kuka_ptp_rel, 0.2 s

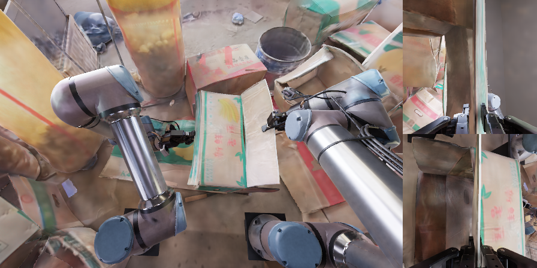R joints -90 -79 -128 -62 125 3, 374 -229 380, 1 58 -82, 3 82 58, 5. L joints -66 -149 -109 -160 39 322, 387 51 280, 0 -85 53, -1 53 85, 20. Camera 82 0 945, 42 3 -91, 3 -100 -1

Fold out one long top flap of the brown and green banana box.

R: GRIP(0.0)
L: PTP_REL {A1 2.13, A2 8.60, A3 -4.78, A4 9.73, A5 -3.49, A6 -11.81}
L: GRIP(20.0)
